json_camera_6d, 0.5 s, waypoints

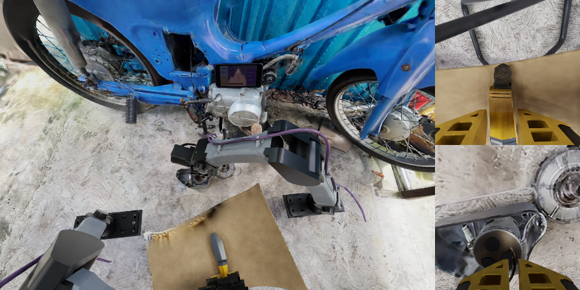R -54 99 715, -5 26 96, 99 11 2, 3. L 19 332 428, 4 22 98, -98 21 -1, 19. Camera 810, 5 -42 -91
{"right": {"position": [-0.054, 0.099, 0.715], "rotation": [0.101, -0.960, 0.262, 0.994, 0.110, 0.020], "gripper": 0.003}, "left": {"position": [0.019, 0.332, 0.428], "rotation": [0.207, 0.953, -0.219, -0.978, 0.211, -0.009], "gripper": 0.019}}

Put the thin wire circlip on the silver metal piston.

{"right": {"position": [-0.065, 0.112, 0.734], "rotation": [0.108, -0.959, 0.263, 0.994, 0.107, -0.016], "gripper": 0.002}, "left": {"position": [0.021, 0.334, 0.432], "rotation": [0.228, 0.948, -0.223, -0.973, 0.231, -0.015], "gripper": 0.000}}
